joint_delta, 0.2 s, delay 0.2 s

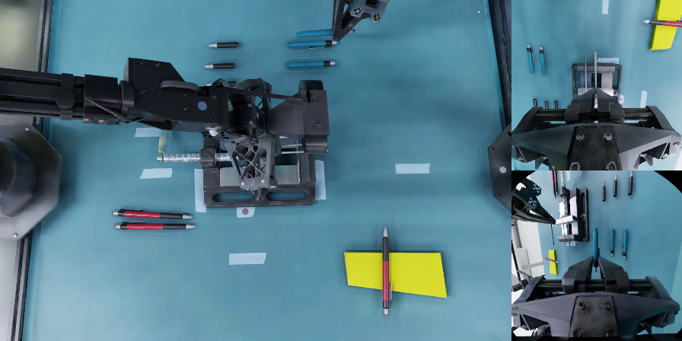R joints -48 19 5 35 77 -55, 220 -112 124, -47 33 -82, 87 0 -50, 8. L joints 4 14 11 2 42 0, 33 -5 101, 5 -35 -94, -100 -3 -4, 0. Camera -156 1 782, 22 3 -98, -1 -100 -4

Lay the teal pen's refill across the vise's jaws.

R500500500500500500492 L480519489479499501500
